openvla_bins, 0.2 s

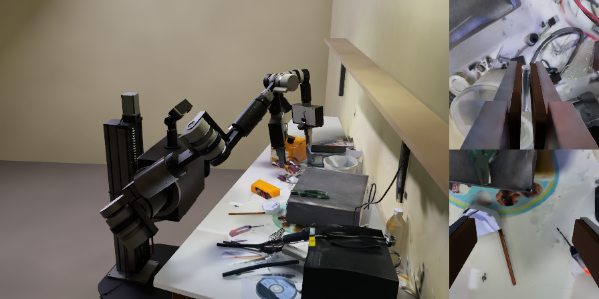R 209 42 1684, 17 94 30, -20 33 -92, 56. L 368 -33 2044, 11 95 30, -60 -17 78, 5. Base. Head 1 43. Camera 866, 0 -94 -34

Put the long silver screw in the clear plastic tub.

128 128 128 128 128 128 193 134 130 128 127 121 125 0 128 128 128 128 128
